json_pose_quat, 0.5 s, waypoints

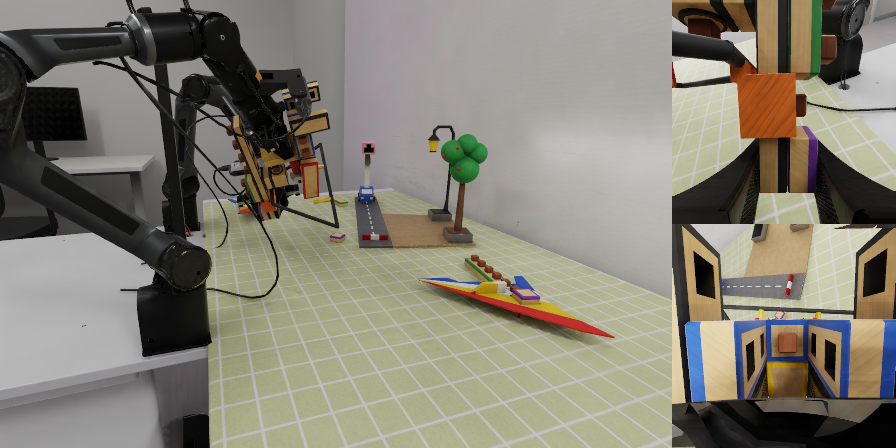R 195 -160 263, 56 46 -69, -7 -81 -59, 31. L 178 -55 110, -21 -91 -37, -94 29 -19, 31. Camera 32 -842 319, 35 89 -28, 93 -36 1
{"right": {"position": [0.195, -0.160, 0.263], "rotation": [0.286, -0.913, 0.120, -0.267], "gripper": 0.031}, "left": {"position": [0.178, -0.055, 0.110], "rotation": [0.399, 0.446, -0.698, 0.394], "gripper": 0.031}}

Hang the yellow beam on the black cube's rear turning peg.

{"right": {"position": [0.200, -0.158, 0.256], "rotation": [0.282, -0.915, 0.123, -0.262], "gripper": 0.000}, "left": {"gripper": 0.000}}
